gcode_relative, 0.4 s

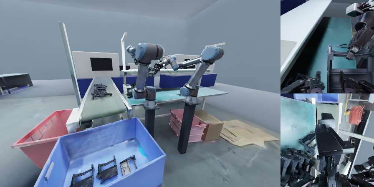R 302 151 411, 33 81 -49, -16 55 82, 17. L 346 260 452, 18 -69 -70, -97 -25 0, 43. Camera -900 611 473, 93 -22 -30, -23 -97 0

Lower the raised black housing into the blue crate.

T1 G91 G1 X0.0 Y0.0 Z0.0 A0.0 B0.0 C0.0 S0.3
T2 G91 G1 X9.3 Y-30.1 Z-29.6 A-1.5 B-0.7 C-0.7 S43.6
